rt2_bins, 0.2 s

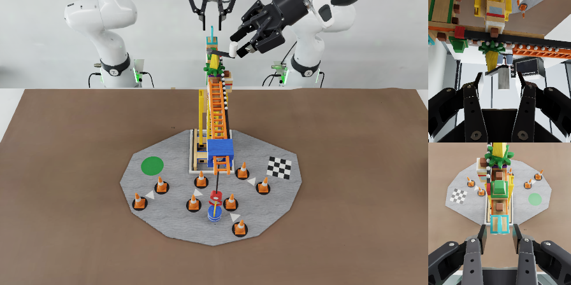R 307 -15 404, 53 1 -85, 2 -100 0, 40. L 456 42 452, 17 -76 -63, 98 21 0, 50. Camera 1055 -45 890, -59 4 -81, 3 100 3

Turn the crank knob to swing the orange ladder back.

0 128 128 128 128 127 128 182 128 128 128 127 129 128 153
